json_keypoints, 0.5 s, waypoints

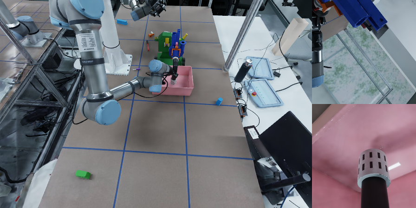R 512 -231 142, 46 55 -70, -76 65 1, 37. L 395 2 475, 41 -91 -3, 73 31 61, 48. Camera 420 -1132 1012, -3 57 -82, 100 5 0
{"right": {"points": [456.8, -297.3, 226.2, 533.1, -249.9, 141.7, 490.0, -213.1, 142.5]}, "left": {"points": [346.5, 111.1, 479.3, 420.3, 11.9, 495.8, 370.5, -8.8, 454.6]}}

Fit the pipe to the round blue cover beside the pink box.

{"right": {"points": [457.9, -294.3, 219.6, 520.4, -235.1, 135.4, 505.2, -222.1, 135.7]}, "left": {"points": [346.3, 111.1, 479.4, 420.3, 12.0, 496.1, 370.4, -8.8, 454.7]}}
